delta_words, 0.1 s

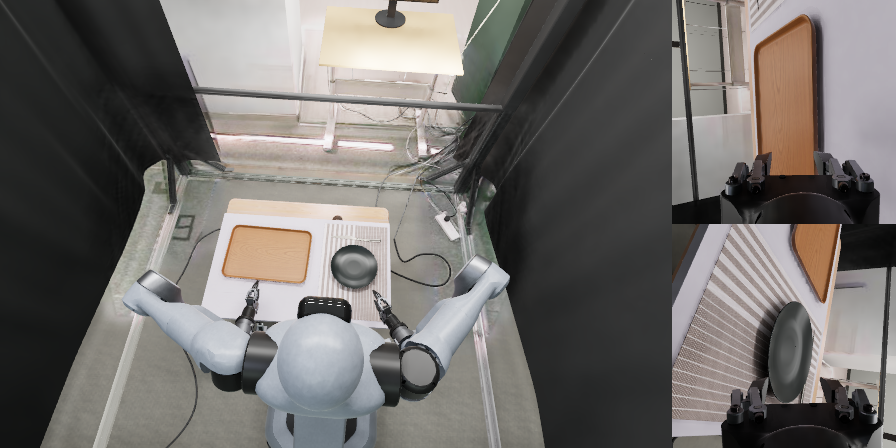R 187 1304 391, -36 47 81, -19 -88 42, 60. L -288 1338 439, 6 45 89, -4 89 -45, 49. Camera 1417, 2 88 48, 100 -3 0

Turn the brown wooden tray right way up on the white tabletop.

R right 0 tipaway 0 open 1 L up 21 near 20 tipnear 2 ccw 1 tipright 1 open 11
